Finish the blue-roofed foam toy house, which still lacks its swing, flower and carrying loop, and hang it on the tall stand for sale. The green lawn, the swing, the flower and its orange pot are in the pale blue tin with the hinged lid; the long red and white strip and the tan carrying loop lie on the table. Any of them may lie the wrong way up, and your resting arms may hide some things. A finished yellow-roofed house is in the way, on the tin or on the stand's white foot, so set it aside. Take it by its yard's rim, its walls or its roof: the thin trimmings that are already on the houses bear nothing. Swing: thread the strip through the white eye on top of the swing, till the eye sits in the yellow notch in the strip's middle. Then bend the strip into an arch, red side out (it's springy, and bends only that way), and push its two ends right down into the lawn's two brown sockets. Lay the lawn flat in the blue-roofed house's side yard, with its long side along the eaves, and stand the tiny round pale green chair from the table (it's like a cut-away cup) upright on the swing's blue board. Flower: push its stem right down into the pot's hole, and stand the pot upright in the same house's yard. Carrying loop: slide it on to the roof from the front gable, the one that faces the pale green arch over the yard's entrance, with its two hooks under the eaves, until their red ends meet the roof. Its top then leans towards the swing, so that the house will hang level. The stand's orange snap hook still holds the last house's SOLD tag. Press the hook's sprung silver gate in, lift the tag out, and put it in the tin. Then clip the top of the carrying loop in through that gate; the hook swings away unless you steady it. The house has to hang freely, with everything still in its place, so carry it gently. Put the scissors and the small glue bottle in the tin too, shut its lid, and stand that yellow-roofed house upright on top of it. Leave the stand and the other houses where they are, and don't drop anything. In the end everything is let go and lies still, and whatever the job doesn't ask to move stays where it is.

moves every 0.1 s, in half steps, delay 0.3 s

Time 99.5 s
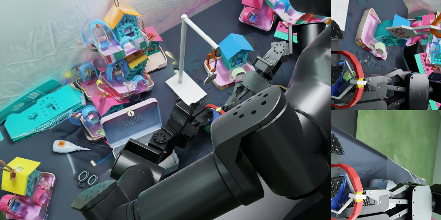C563 R547748367444549433423501564004e659679397 L532748380558541570577501436004e482662277

R500510500 L500508502
R500508500 L500506500
R500508500 L500506500
R500510500 L500508500
R500508500 L500506500
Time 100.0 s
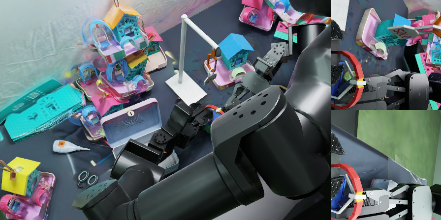C563 R547749367444549433424500564004e659679397 L532749380558541570577501436004e482662278

R500508500 L500506502
R500510500 L500508502
R500508500 L500508500
R500508500 L498508500
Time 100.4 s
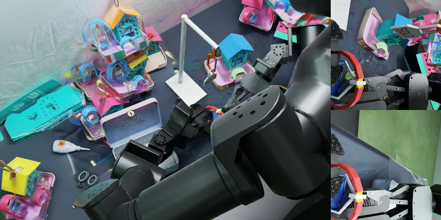C563 R547751367444549433424500564004e658680396 L532750380558541570577501436004e482663278

R500510498 L498508500
R500508500 L498506502
R500508500 L498506502
R500508500 L498506502
